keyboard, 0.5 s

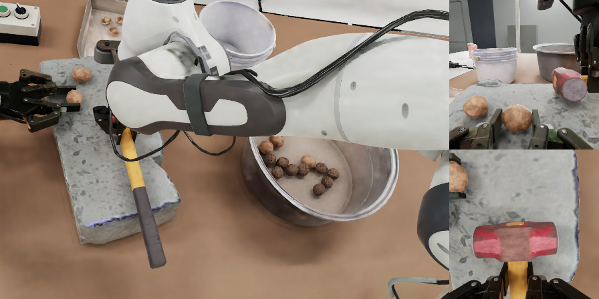R -16 716 448, -8 100 -5, 94 9 32, 25. L -133 734 534, 93 16 34, 35 0 -94, 40. Camera 847, 22 83 52, 97 -25 0

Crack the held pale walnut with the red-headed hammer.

R> a20 r22 w15 k8 q1 j20 x25 L> x40
